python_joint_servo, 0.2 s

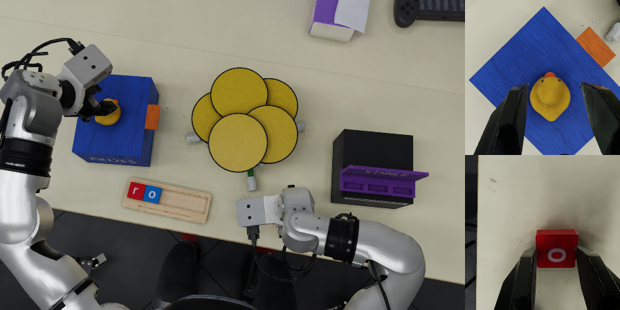R joints -73 -45 79 -26 8 69 61, 228 -84 15, -1 3 -100, 97 24 -1, 31. L joints -92 70 -72 38 -38 51 -67, 368 268 156, 35 -29 -89, -63 -78 0, 44. Camera 134 -1 846, 24 4 -97, 16 -99 0
right.servo_j([-1.271, -0.788, 1.376, -0.454, 0.140, 1.210, 1.060])
right.gripper.move(0.031)
left.servo_j([-1.606, 1.214, -1.254, 0.661, -0.661, 0.882, -1.173])
left.gripper.move(0.044)

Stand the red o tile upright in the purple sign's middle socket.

right.servo_j([-1.271, -0.788, 1.375, -0.454, 0.140, 1.214, 1.059])
right.gripper.move(0.023)
